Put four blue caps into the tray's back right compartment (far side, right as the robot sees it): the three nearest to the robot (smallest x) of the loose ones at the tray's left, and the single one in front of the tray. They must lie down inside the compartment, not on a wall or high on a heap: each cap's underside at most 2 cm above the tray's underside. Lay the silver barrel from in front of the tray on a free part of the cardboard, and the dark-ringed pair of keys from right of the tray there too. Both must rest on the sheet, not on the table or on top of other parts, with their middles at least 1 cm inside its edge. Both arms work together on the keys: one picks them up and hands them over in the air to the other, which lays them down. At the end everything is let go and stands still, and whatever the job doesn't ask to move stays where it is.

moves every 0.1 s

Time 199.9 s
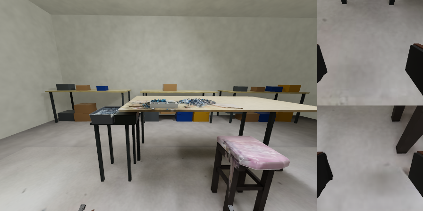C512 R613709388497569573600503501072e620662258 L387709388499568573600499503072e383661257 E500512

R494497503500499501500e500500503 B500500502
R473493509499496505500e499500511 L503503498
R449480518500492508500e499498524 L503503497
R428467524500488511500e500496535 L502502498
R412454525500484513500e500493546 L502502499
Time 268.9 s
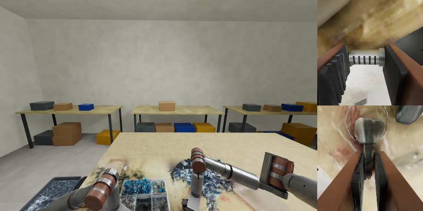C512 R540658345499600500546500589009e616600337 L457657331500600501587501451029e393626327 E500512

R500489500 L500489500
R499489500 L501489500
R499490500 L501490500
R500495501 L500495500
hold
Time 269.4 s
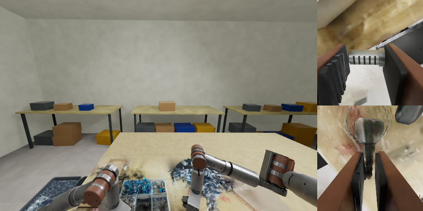C512 R540654345499600500546500589009e615598338 L457653331500600501587501451029e395624328 E500512

hold
hold
R500492500 L500492499
R500484500 L500485499
R497472503 L499475501
R496463506 L497468502e499472518
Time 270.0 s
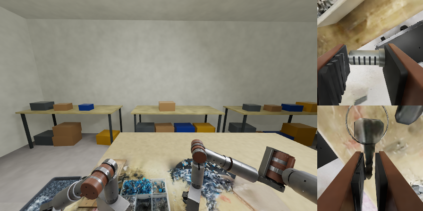C512 R540645345499600500546500589009e614594339 L456645331500600500587500451029e395621330 E500512

R495474508501488500500 L487478514500510499500e477468520
R495488508501476500500 L475490526500520500500
R495493509500472500500 L465497535500524501500
R494495510500470500500 L460499542501527500500
R493496511500470500500 L457500543501526500500e449477501
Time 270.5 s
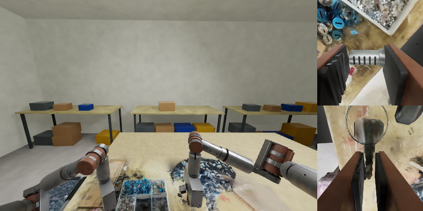C512 R537639350499600501505500600009e611588341 L443641345500600501561500421029e379610336 E500512

R492497513500469500500 L457501543500526501500e454478499
R492497513500469500500 L457501542500526501500
R492497513500469499500 L459501540500526500500
R492497513501468500500 L465503535500523500500
R492498513501468500500 L471505529500519500500
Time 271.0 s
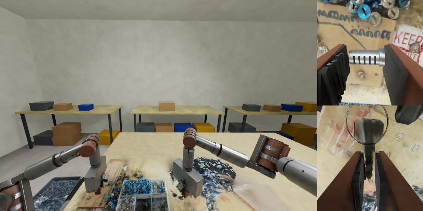C512 R533637358499600501440499580009e606582342 L420643368500600501510501400029e358600334 E500512

R493498513500469500500 L481515517500510500500
R492497513500469500500 L490525508500502501500
R492497514500469500500 L496525502
R492497513500469500500 L499521500
R492498513500469500500 L500514500
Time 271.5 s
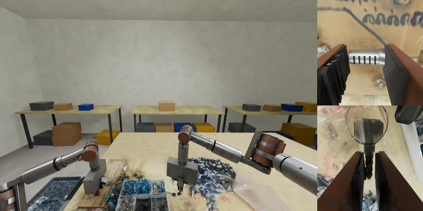C512 R528636365499600500404499529009e601578342 L416653372500600501504501400029e355602332 E500512

R492498513500468500500 L500508499
R493497511500472500500 L500503499500500500514
R494498510500477500500 L500501500500500500514
R496499507500485500500
R497499504500491500500
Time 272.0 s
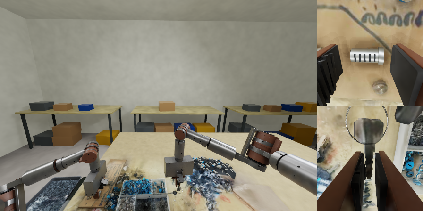C512 R525636370499600500401499487009e597575342 L416654372500600501505501400043e355603331 E500512

R498499502500496500500
hold
hold
hold
L500493500
L500486500
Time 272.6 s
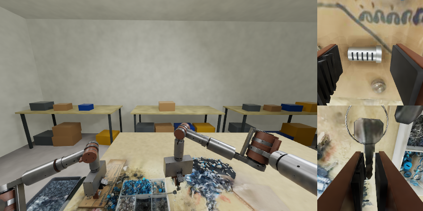C512 R525635370499600500401499483009e596575342 L416653372499600500504500400043e355603332 E500512

L504473500500500499500
L509462500500500498500
L526464501501500489500
L542468501502500481500
L549477498501500479500
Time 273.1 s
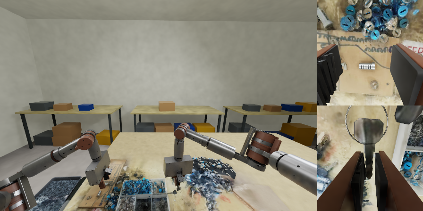C512 R525635370499600500401499483009e596575342 L430636372519598502504501400043e358600334 E500512

L554483496501500479500
L556491492500500480500
L557497489500500480500
L557498489500500481500
L557498488500501481500
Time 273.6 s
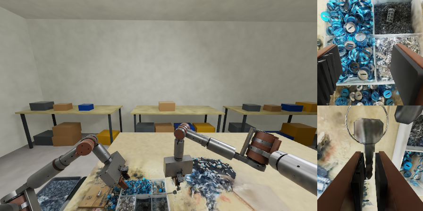C512 R525635370499600500401499483009e596575342 L461632368555583503504501400043e366613331 E500512

L557498488501500480500
L556499488500500480500
L556499487500501481500
L557499487500500481500
L553499488500500482500
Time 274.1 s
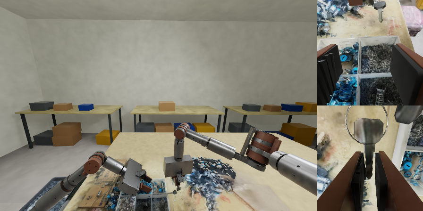C512 R525635370499600500401499483009e596575342 L493630362583556505504502400043e379630322 E500512

L548500489500500484500
L538500491500500487500
L530500492500501489500
L521499495499501493500
L512499497499500496500
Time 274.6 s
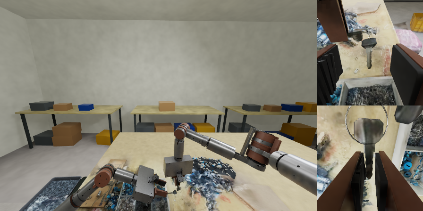C512 R525635370499600500401499483009e596575342 L510629358592538504504501400043e389640314 E500512

L505499499
hold
hold
hold
L506502500
L511504499
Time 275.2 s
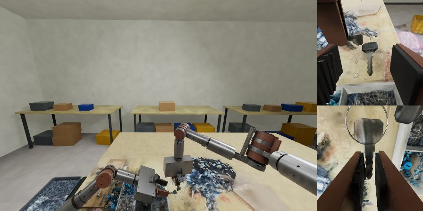C512 R525635370499600500401499483009e596575342 L512630358593537504504501400043e391640313 E500512

L515505499
L517506500
L516506500500500500493
L515505500500500500493
L512504500
